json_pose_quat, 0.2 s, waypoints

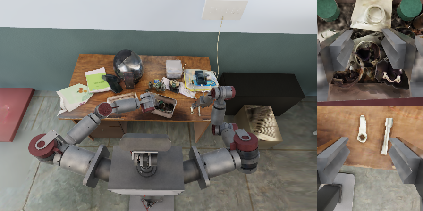R 446 -332 123, 28 3 -96, 10 -100 0, 49. L 518 -4 38, 38 -12 -92, -30 -95 0, 35. Camera -179 -34 1234, 50 -1 -87, 1 -100 2
{"right": {"position": [0.446, -0.332, 0.123], "rotation": [0.008, -0.988, -0.048, -0.144], "gripper": 0.049}, "left": {"position": [0.518, -0.004, 0.038], "rotation": [0.031, 0.968, -0.149, 0.202], "gripper": 0.035}}

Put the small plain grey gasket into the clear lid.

{"right": {"gripper": 0.050}, "left": {"position": [0.520, 0.000, 0.038], "rotation": [0.029, 0.968, -0.147, 0.201], "gripper": 0.031}}
